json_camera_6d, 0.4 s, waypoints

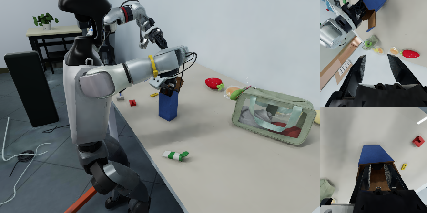R 28 -49 818, -8 80 60, -72 -46 52, 29. L 27 -263 865, 61 79 -7, 5 5 100, 50. Camera 483, 0 -86 -50
{"right": {"position": [0.028, -0.049, 0.818], "rotation": [-0.689, 0.390, -0.611, -0.720, -0.462, 0.517], "gripper": 0.029}, "left": {"position": [0.027, -0.263, 0.865], "rotation": [-0.794, 0.608, 0.010, 0.051, 0.049, 0.997], "gripper": 0.050}}

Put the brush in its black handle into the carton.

{"right": {"position": [0.026, -0.045, 0.823], "rotation": [-0.682, 0.397, -0.614, -0.727, -0.461, 0.509], "gripper": 0.000}, "left": {"position": [0.027, -0.263, 0.865], "rotation": [-0.796, 0.605, 0.009, 0.048, 0.047, 0.998], "gripper": 0.050}}
